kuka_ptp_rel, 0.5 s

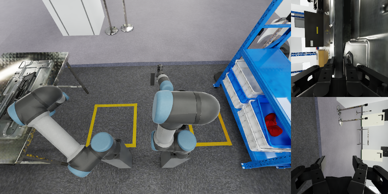R joints -184 -89 143 -210 -81 -90, 512 -111 279, 90 10 -42, 42 -4 91, 55. L joints -131 -33 87 -208 -61 72, 353 1039 97, 15 91 -38, 2 -39 -92, 17. Camera -199 -21 1030, 53 1 -85, -1 -100 -2

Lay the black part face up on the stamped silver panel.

R: GRIP(55.1)
L: PTP_REL {A1 -1.55, A2 -3.97, A3 6.21, A4 -1.88, A5 1.37, A6 -0.79}
L: GRIP(54.8)
